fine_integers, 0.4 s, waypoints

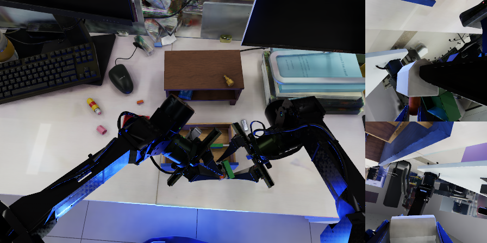R 285 -97 134, -39 78 -49, -79 -56 -26, 43. L 263 -77 162, -31 -80 -52, 61 -58 54, 9. Camera 145 -5 769, 37 3 -93, 7 -100 0
28463,-9657,13384,-20844,8921,10060,4325,26308,-7667,16169,21295,5705,-7333,892

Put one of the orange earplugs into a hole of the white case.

28535,-9688,13296,-20839,8938,10074,0,26500,-7652,15734,21447,5769,-7220,0
